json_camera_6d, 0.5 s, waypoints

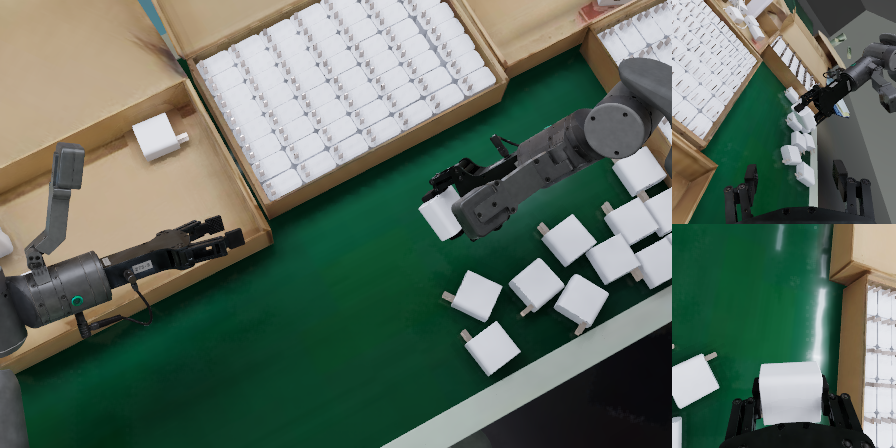R 137 -15 1015, -59 36 72, -59 -80 -8, 49. L -130 10 939, 88 -33 35, 42 19 -89, 70. Camera 1097, 0 -30 -96
{"right": {"position": [0.137, -0.015, 1.015], "rotation": [-0.546, 0.474, -0.691, -0.593, -0.801, -0.082], "gripper": 0.049}, "left": {"position": [-0.130, 0.010, 0.939], "rotation": [-0.225, -0.926, -0.302, 0.419, 0.188, -0.888], "gripper": 0.070}}

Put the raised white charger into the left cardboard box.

{"right": {"position": [0.074, 0.008, 0.966], "rotation": [-0.250, 0.206, -0.946, -0.239, -0.960, -0.146], "gripper": 0.005}, "left": {"position": [-0.084, 0.013, 0.935], "rotation": [-0.214, -0.963, -0.167, 0.166, 0.132, -0.977], "gripper": 0.070}}
